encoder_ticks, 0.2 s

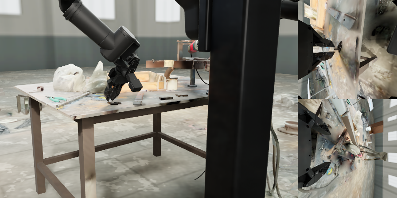R joints 61 -8 -46 -161 -29 42 30, 274 -320 243, 79 24 -56, 30 -95 1, 108. L joints 113 108 38 -129 -97 38 -64, 272 308 31, 59 18 -79, -29 96 0, 20. Camera -980 663 277, 90 -39 -19, -40 -92 0
2742,1957,1526,213,1716,2523,2387,108,3339,3282,2486,583,946,2484,1322,20

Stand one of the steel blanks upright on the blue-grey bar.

2742,1957,1526,213,1716,2523,2387,108,3356,3304,2488,607,954,2503,1328,19
